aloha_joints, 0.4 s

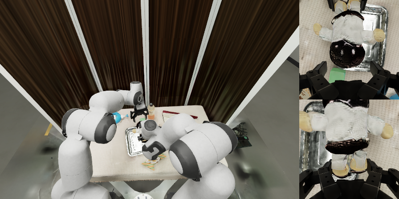R joints 35 0 -8 -158 -23 173 -12, 393 -26 106, 27 9 -96, 29 -96 -1, 62. L joints -15 23 -5 -106 -8 115 99, 533 25 153, -26 -6 -96, -33 94 3, 85. Camera -116 -49 1058, 70 0 -72, 0 -100 0
[-0.264, 0.404, -0.087, -1.848, -0.131, 2.014, 1.735, 1.00, 0.619, -0.005, -0.148, -2.756, -0.406, 3.025, -0.213, 0.72]

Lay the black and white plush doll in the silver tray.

[-0.267, 0.422, -0.091, -1.894, -0.134, 2.081, 1.736, 1.00, 0.619, -0.005, -0.148, -2.756, -0.406, 3.025, -0.213, 0.41]
